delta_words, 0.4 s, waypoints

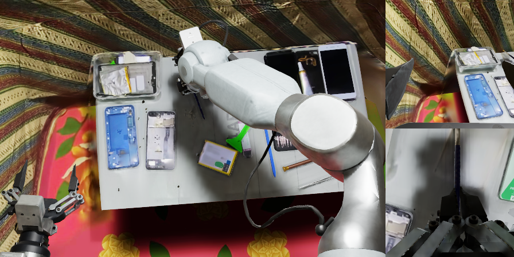R 0 1173 481, -8 97 24, 94 0 33, 5. L -280 959 232, 4 27 96, 100 2 -5, 92. Camera 1209, 0 95 30, 100 0 0

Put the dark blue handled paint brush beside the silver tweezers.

R right 87 up 25 near 60 cw 26 close 5
